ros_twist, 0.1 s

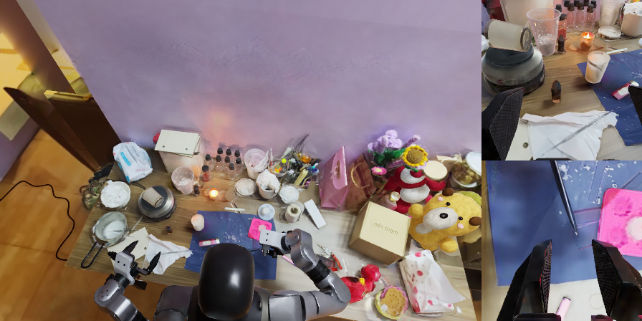R 211 -108 75, 9 53 -85, 99 -12 3, 30. L 162 280 162, 89 -36 -28, -37 -93 3, 82. Camera -81 -23 1080, 54 2 -84, 6 -100 1

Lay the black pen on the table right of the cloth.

right_twist: {linear: {x: 0.001, y: 0.093, z: -0.023}, angular: {x: -0.27, y: 0.10, z: 0.30}}
right_gripper: {position: 0.030}
left_twist: {linear: {x: 0.000, y: 0.000, z: 0.000}, angular: {x: 0.00, y: 0.00, z: 0.00}}
left_gripper: {position: 0.082}
